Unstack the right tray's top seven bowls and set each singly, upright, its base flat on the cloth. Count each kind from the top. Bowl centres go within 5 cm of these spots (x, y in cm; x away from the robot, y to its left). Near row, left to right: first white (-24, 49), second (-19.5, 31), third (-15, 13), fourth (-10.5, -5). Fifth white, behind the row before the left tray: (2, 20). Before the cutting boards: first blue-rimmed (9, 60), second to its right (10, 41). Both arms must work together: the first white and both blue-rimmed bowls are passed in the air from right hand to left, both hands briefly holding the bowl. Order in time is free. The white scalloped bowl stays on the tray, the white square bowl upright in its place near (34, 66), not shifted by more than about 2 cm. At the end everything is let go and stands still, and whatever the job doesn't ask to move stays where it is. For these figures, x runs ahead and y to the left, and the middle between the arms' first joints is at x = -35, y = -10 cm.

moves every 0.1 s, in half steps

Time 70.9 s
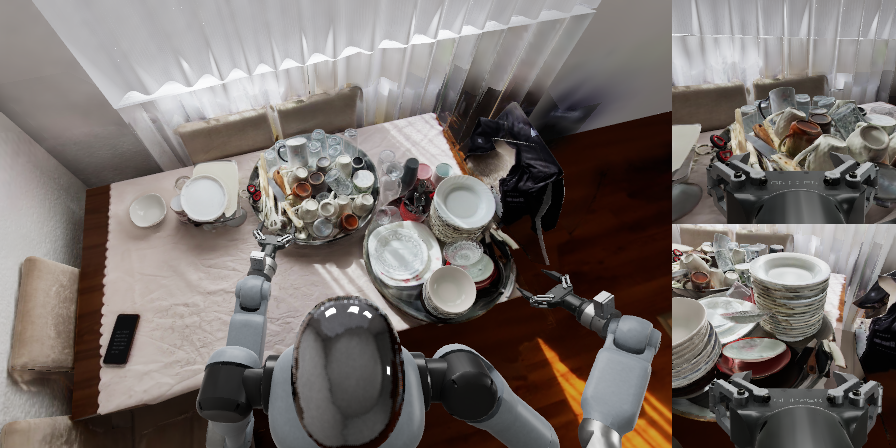C563 R643774340459558571585496553103e620724218 L446774399515528595599500484102e425767237

R492490495501494494500 L503486492501506506500
R483480493501486490500 L505474484503514510500
R469468485504476480500 L509452471508526521500e405466486
R459464481504468472500e513452483 L509440461512534529500e383450484
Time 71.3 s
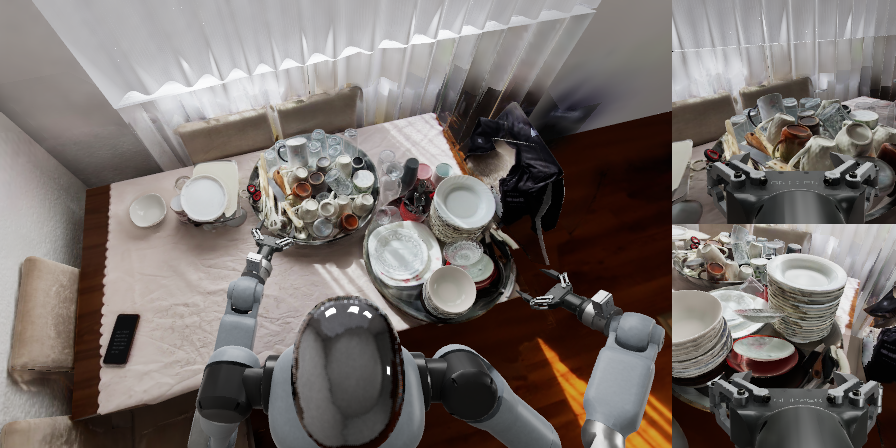C563 R639770338456561566577487563103e621721217 L448768394526527593595511470102e414763235

R450464476505460468490e516442481 L516438453513540535495
R444472471505456466490 L518444449515542535495
R442480469505454464483 L516456449515544537490
R442484471505454464488e506454482 L517468447513544537493
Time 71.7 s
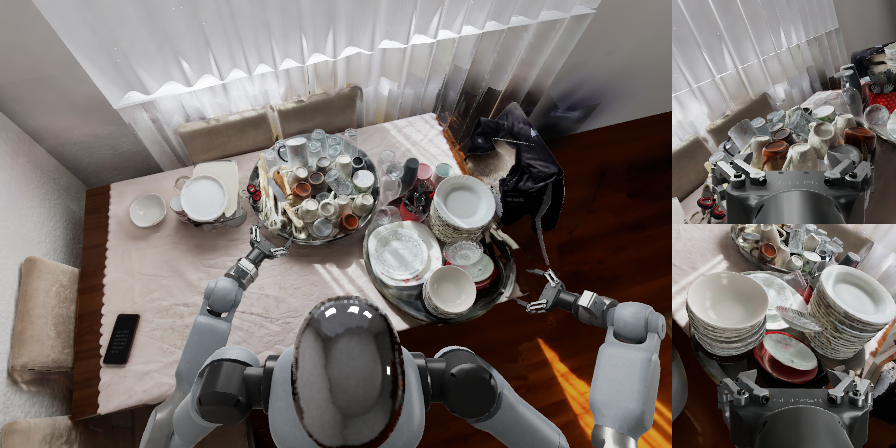C563 R629764332454570555548468582088e622713214 L452758384547527584575538446094e392749233

R440490471507456464482e506446480 L514476449515544537489
R440498469505454462487 L514484449515544537492
R438502469505454464480 L515492447513544537487
R440502471505454466486e499462486 L514496449513544537490
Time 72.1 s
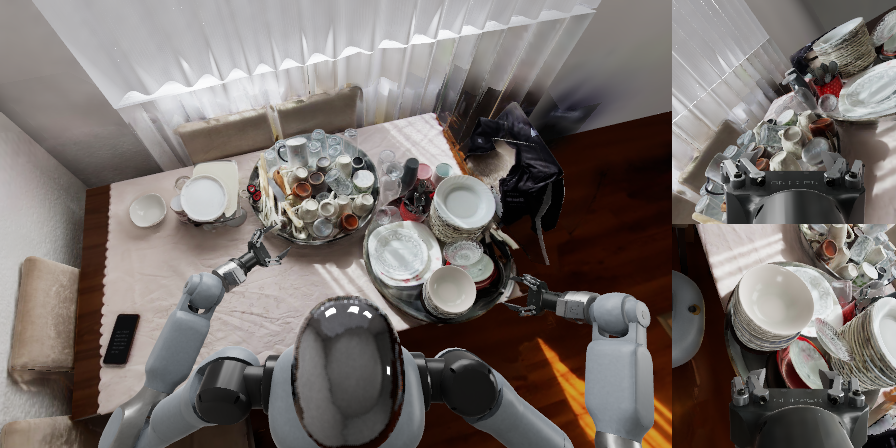C563 R619763327458580543509456589066e623706210 L457755372564535568540560431080e378735235

R440504469505456464479e499454484 L514500449513544537485
R440506469505454464486 L512502449515544537490
R436504471505454466479 L512504449515544537485
R440504471505456464486 L512506449513542537490
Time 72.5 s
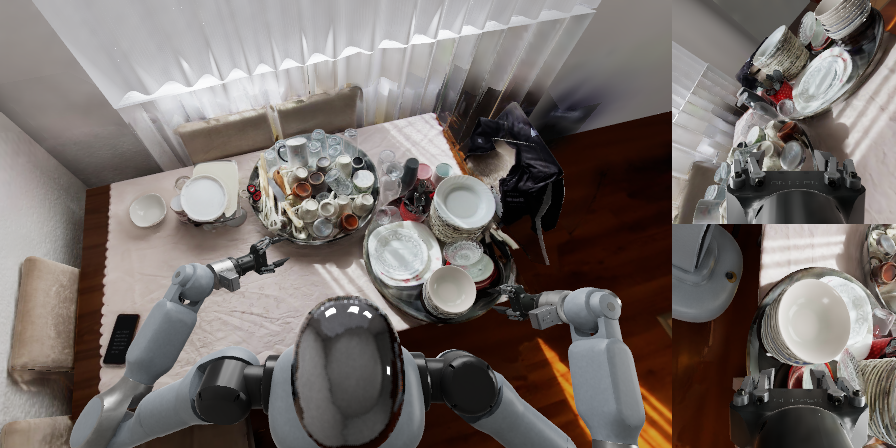C563 R608764322468588534469456584043e622700208 L460756361573548550499573432063e369723240

R442502471507458468482e495470486 L517504447513544537485
R446502475506462472488e497462488 L519504447515546537490
R464504479502474480489 L516502449515544537485
R473502486501482488494 L516502449515544537489
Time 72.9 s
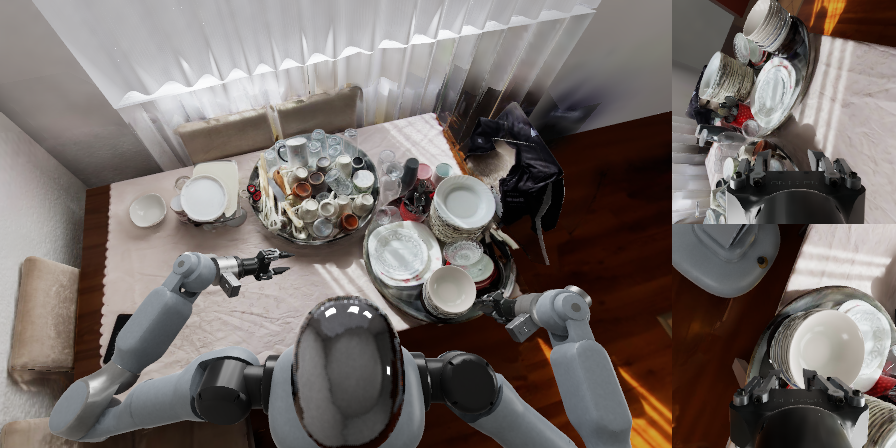C563 R599764318476592530443462573027e621696206 L463758349570564532458573446046e363712248

R491500493501492494500 L519500447515546537484
R494500498e502478500 L519502445513546535489
Re504474500 L516504451511540531488
L512504457510534529492
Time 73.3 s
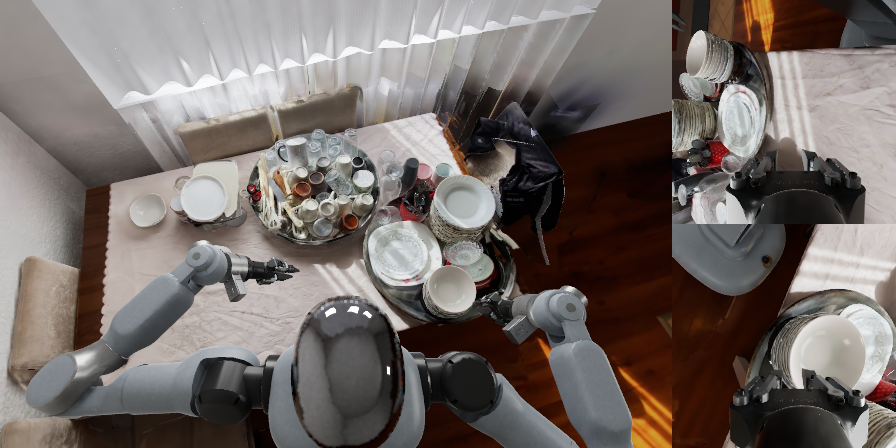C563 R598764318477593530441462571025e621693206 L465759339561578518429563469030e359697259

L511502467508526523492
L508502475507522517495
L503502486503512508500
L501500494
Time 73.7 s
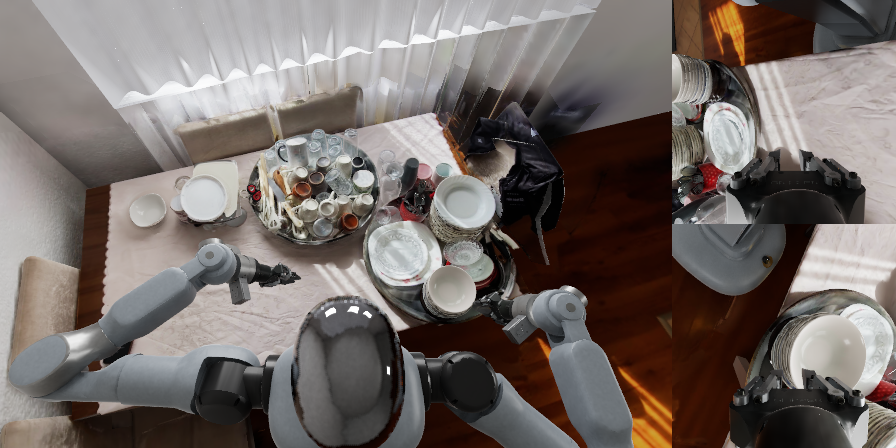C563 R599764318477593530441462571025e622693206 L467759335555583514420556481024e358685265

hold
hold
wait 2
R496516504500500500492
R491532509500500500492
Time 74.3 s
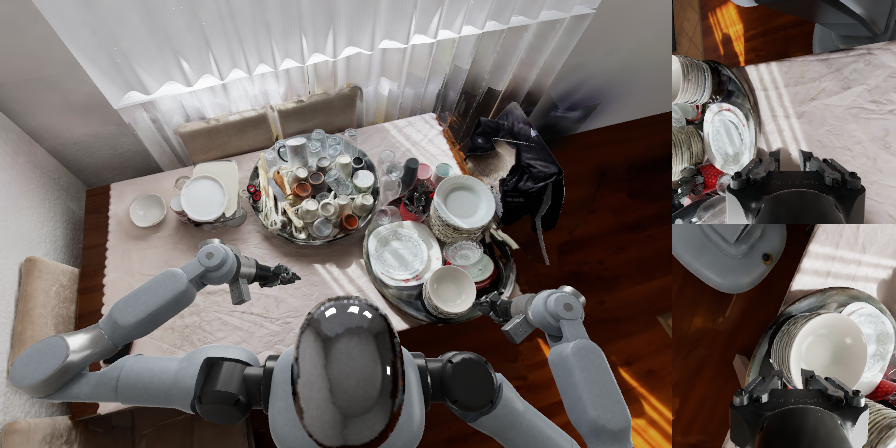C563 R598766318478593530441463571021e622693206 L467759335555583514420556481024e358685265

R485536507498500502492
R487532507
R491526507
R494522505
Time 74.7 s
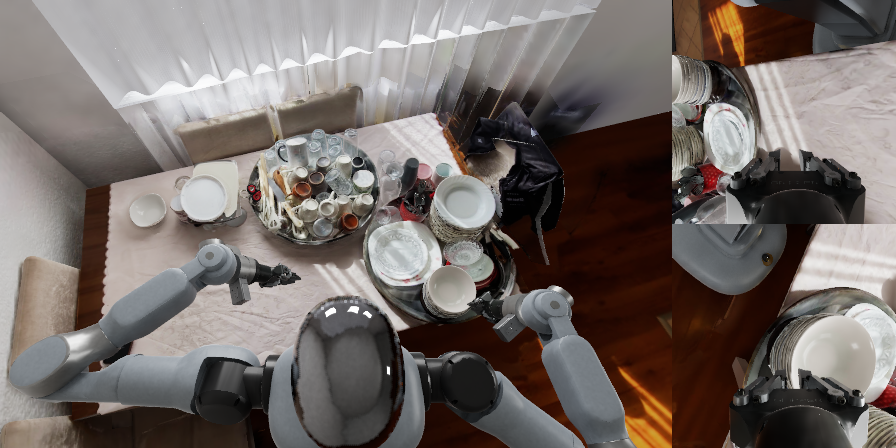C563 R596772320478593530441463571015e624693209 L467759335555583514420556481024e358685265

R498512504500500500485
R500504500500500500485
R500502500500500502493
hold
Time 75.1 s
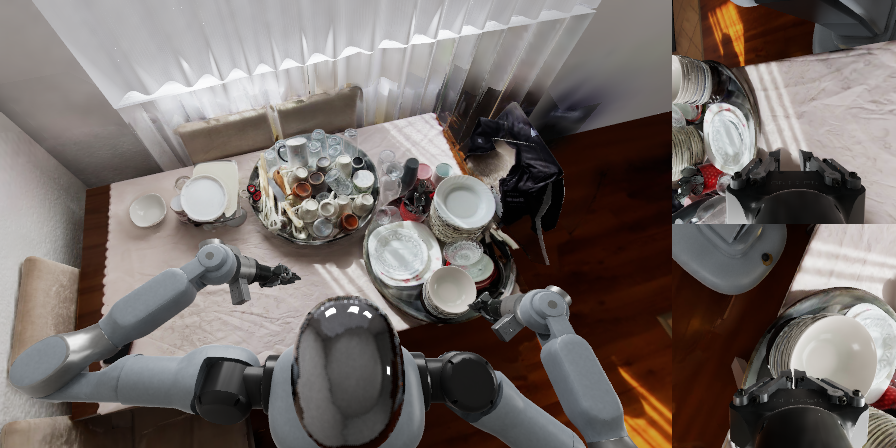C563 R596773320477593530441463571003e625693210 L467759335555583514420556481024e358685265

hold
hold
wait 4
R500490500508500505498
R500480500513500511498
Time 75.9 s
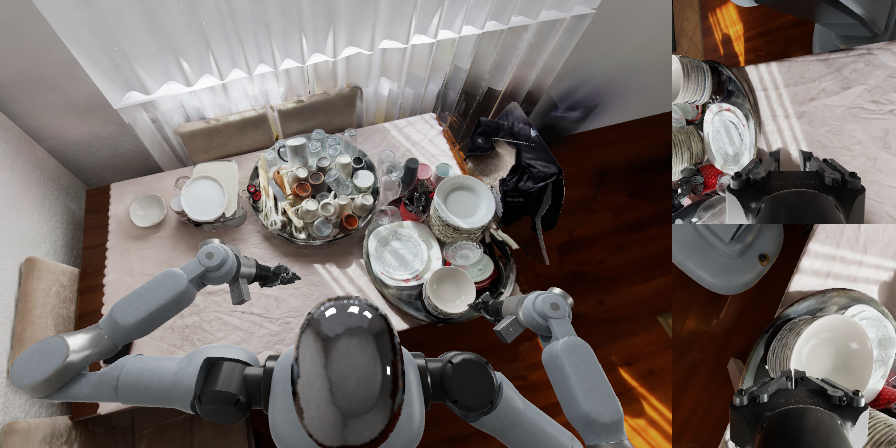C563 R596772320475591532441459570003e623694208 L467759335555583514420556481024e358685265

R502452500513502511498
R502426502511502509499
R491428509510498503499
R483446509504494500499
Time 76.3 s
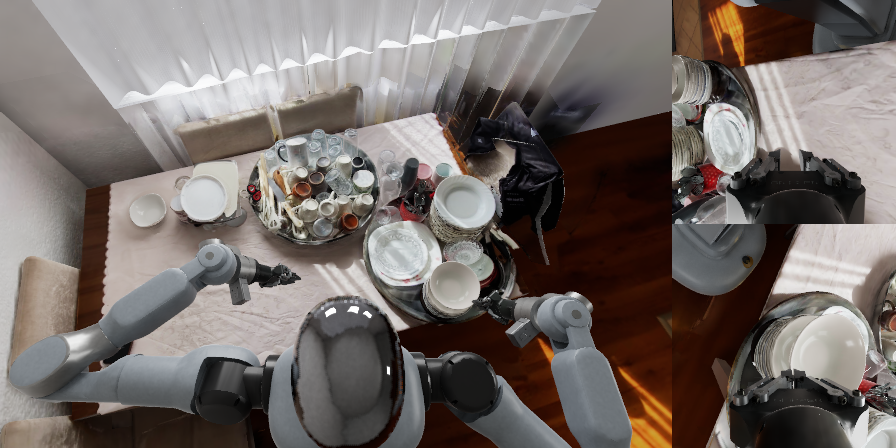C563 R595761320470588538443452567002e619694204 L467759335555583514420556481024e358685265

R450472516502484500499
R430490524502474498499
R395504529500464500499
R381512536500460500499
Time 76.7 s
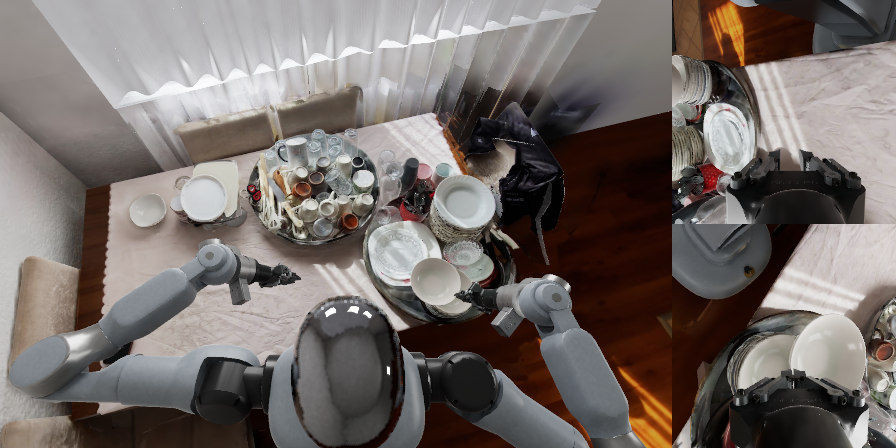C563 R579760326464588531431452555002e628692216 L467759335555583514420556481024e358685265

R371514535502460502499
R371514531500462502499
R371514527500464502499
R371514527500466500499
